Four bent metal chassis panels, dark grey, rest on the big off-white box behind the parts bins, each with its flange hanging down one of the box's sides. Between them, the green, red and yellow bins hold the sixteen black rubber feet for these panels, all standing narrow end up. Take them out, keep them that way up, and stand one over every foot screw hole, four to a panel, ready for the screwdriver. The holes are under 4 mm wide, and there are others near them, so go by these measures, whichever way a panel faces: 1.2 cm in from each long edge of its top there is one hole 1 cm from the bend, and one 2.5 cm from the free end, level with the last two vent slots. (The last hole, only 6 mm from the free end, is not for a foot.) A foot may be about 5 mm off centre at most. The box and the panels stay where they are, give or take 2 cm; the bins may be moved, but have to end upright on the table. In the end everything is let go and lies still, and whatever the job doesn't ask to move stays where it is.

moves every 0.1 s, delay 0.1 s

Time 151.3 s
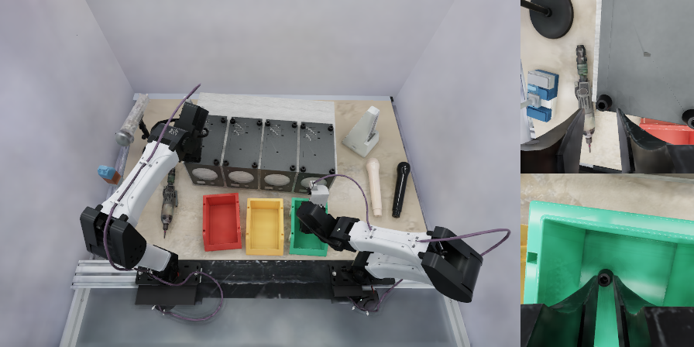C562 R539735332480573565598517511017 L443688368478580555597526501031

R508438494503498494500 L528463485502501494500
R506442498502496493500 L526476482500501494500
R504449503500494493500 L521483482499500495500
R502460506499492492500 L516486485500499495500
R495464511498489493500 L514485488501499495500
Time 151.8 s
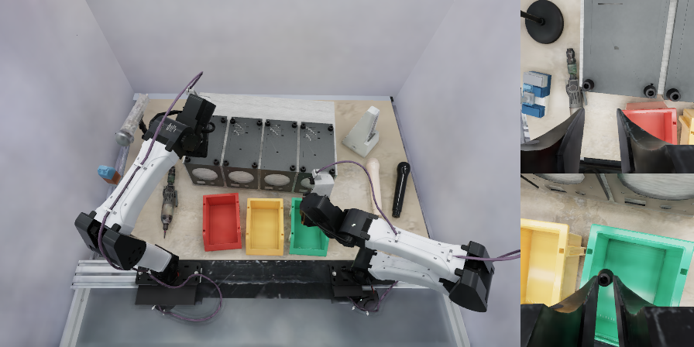C562 R537712332477568569597516516016 L452677364485579559598519499031

R487466514497485495500 L513484489502499495500
R481468515497484497500 L512484491503499495500
R476467516497482499500 L509486493503499496500
R472466517497480500500 L506489495502499497500
R474470514497482501500 L504491497
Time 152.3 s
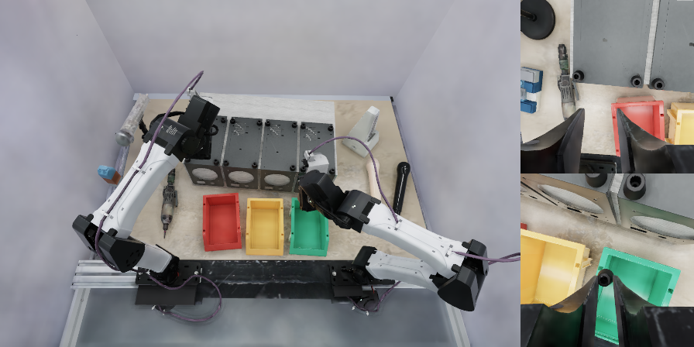C562 R533701340473570566596512526016 L455674361488579560599515500031

R472471515497481501500 L503492499
R471471515497480501500 L504492499
R468470519497479501500 L504492499
R466470521497479502500 L504493500
R465474520497478502500 L502497500
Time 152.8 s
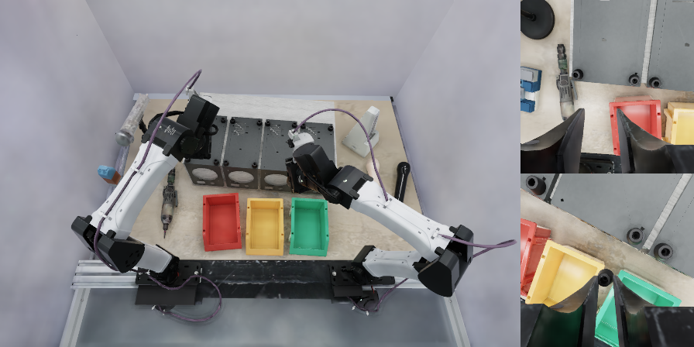C562 R523692349463572559590512542016 L456672361489579561599514501031

R464477521497478503500
R465483520497478503500 L500502500
R468487518497479503500 L500502501
R473489513498481503500
R477493509498484503500
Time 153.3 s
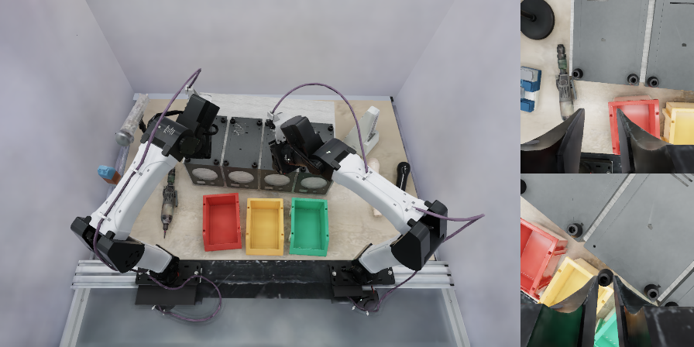C562 R512688359453574548581514558016 L456672361489578561599513501031

R481495506499486503500
R483496506499488503500
R485496506499490503500
R488492505500492504500
R490492503500493504500
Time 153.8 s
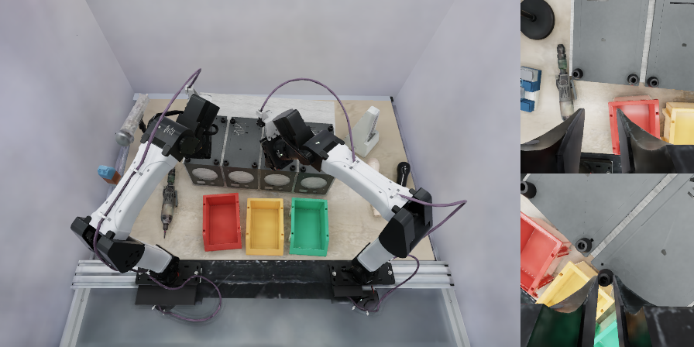C562 R507690362449575541574515565016 L456672361489578561599514501031

R491493502501494505500
R490495503501495505500
R490498503500495505500
R490499503500495504500
R491500502500495504500
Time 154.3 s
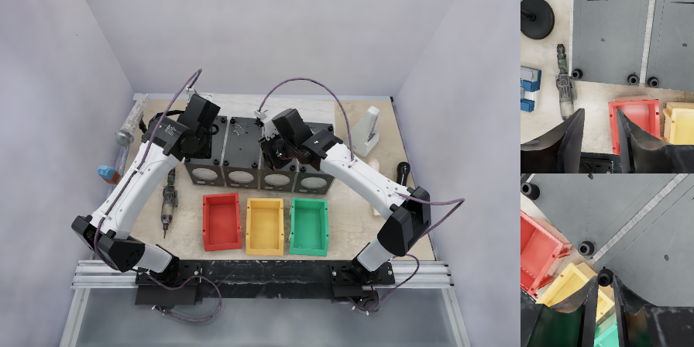C562 R506691362447575540573515567016 L456672361488579561599514501031

R492499502500496503500
R493498501500496504500
R493498501500496504500
R493498501500496504500
R495499500499496503500
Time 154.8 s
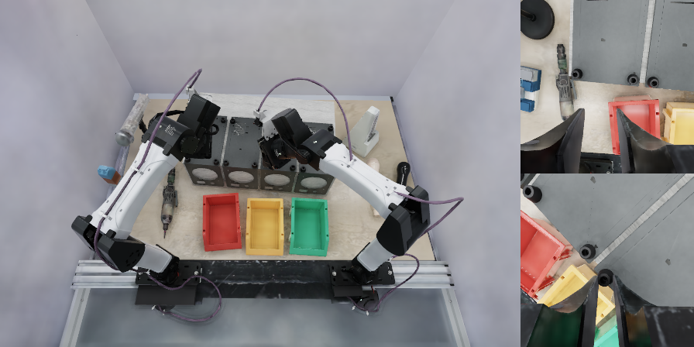C562 R505691362446574540572516568016 L456672361488579561599514501031

R497500500499497502500
hold
hold
hold
hold
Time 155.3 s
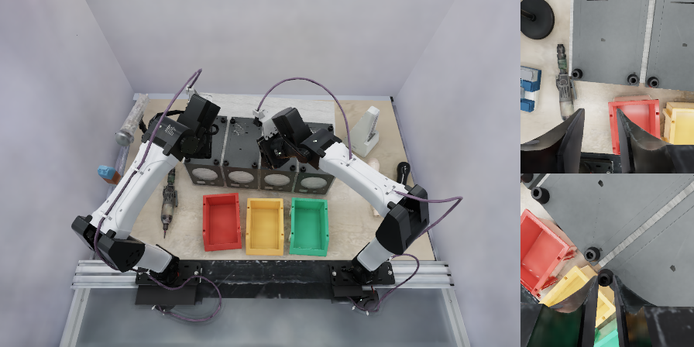C562 R503691362443573537569518570016 L456672361488579561599514501031

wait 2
R500502501
R500505502
R500506502
R501508501
R501510499
R501508499
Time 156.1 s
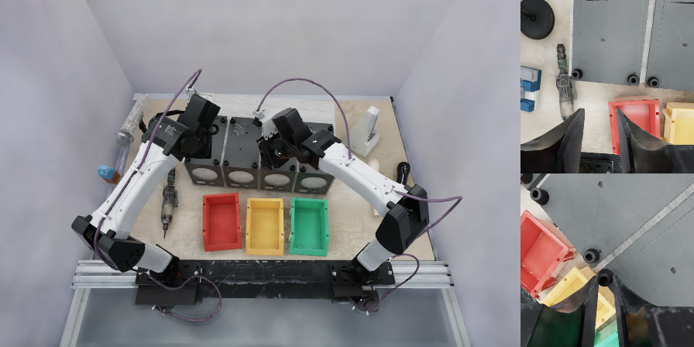C562 R503692363443573538569518570016 L456672361488579561599514501031

R501505499
hold
hold
hold
hold
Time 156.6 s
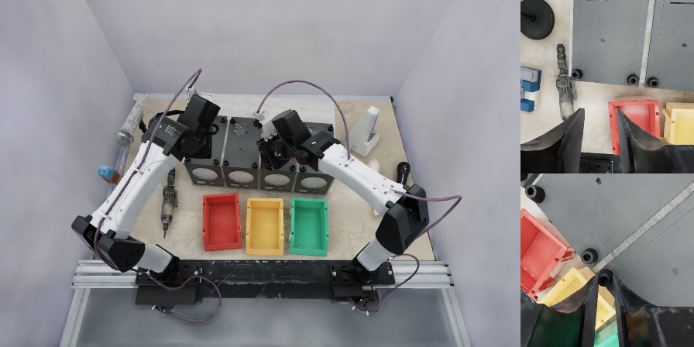C562 R503693363443573537569518570016 L456672361488579561599514501031

hold
hold
hold
hold
R500499500500501500516
R500499500500501500516
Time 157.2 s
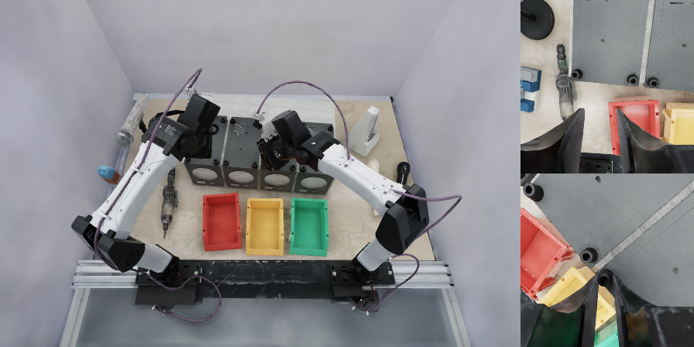C562 R503694362443573537569518570018 L456672361489579561599514501031

R500498500500501500513
hold
R501491501
R503484501
R505472501501500499500
R508460501
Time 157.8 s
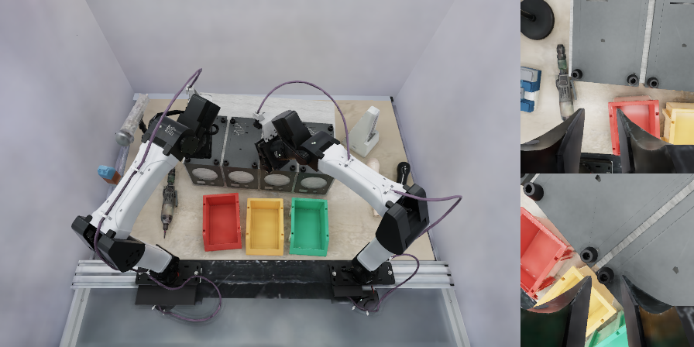C562 R504693362443574537569518570032 L456672361489579561599514501031

R514454497503500498500
R521456491503500496500
R526465485502499494500
R528466482503500494500
R526469484504500495500
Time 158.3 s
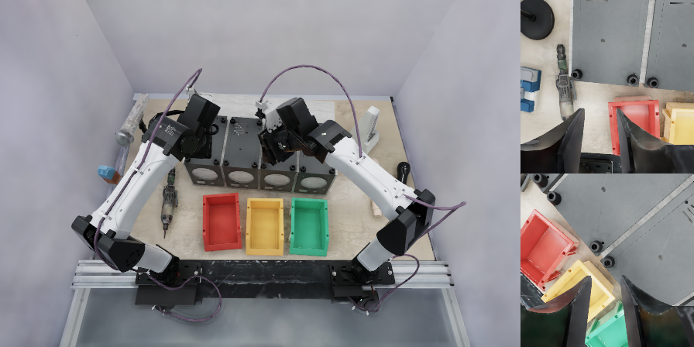C562 R506680361444573539569515571032 L456672361489579561599514501031

R524472486504500495500
R517480491503500496500
R512486495502500497500
R509490497
R507490498
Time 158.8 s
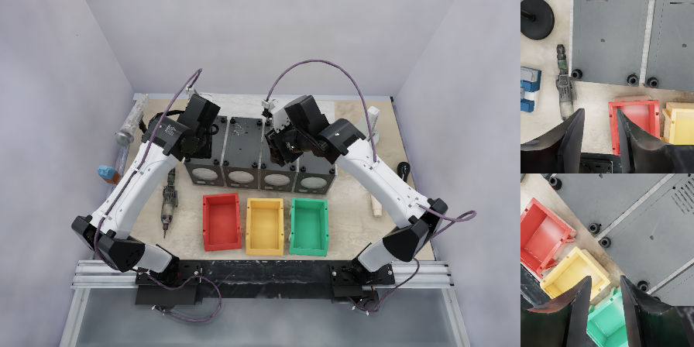C562 R511674358446574540569511571032 L456672361489579561599514501031

R506489499
R506488499
R505489499
R504492499
R503496500
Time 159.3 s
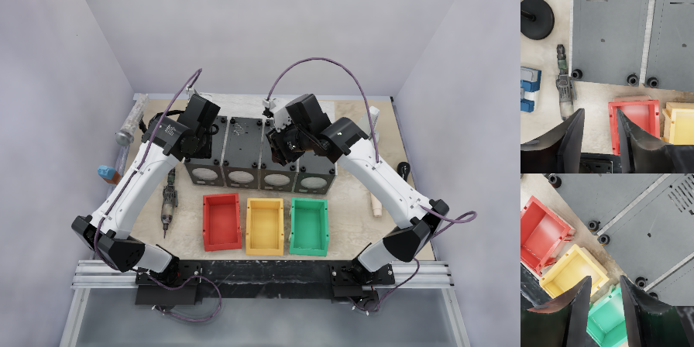C562 R512672357447574541569510572032 L456672361489579561599514501031

R501498500
hold
hold
hold
hold
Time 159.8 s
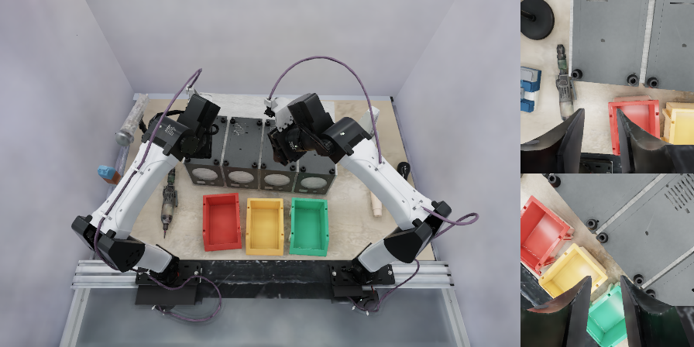C562 R513671357447574541569509572032 L456672361489579561599514501031

hold
hold
hold
hold
hold
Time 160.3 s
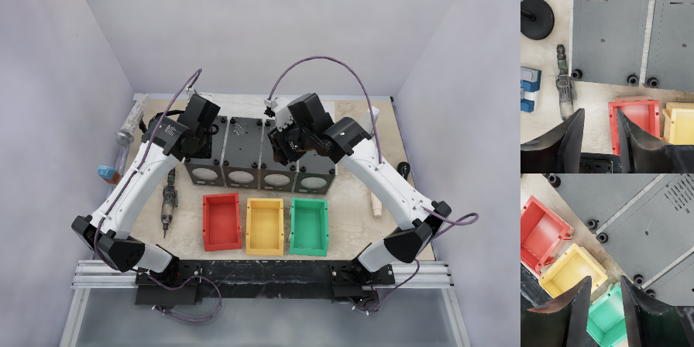C562 R513671357447574541569509572032 L456672361489579561599514501031

hold
hold
hold
hold
hold
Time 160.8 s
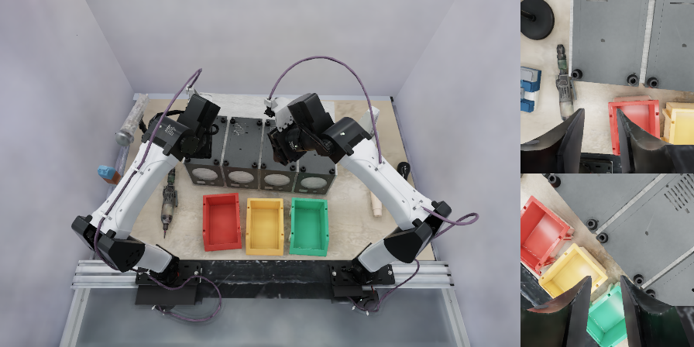C562 R513671357447574541569509572032 L456672361489579561599514501031

done
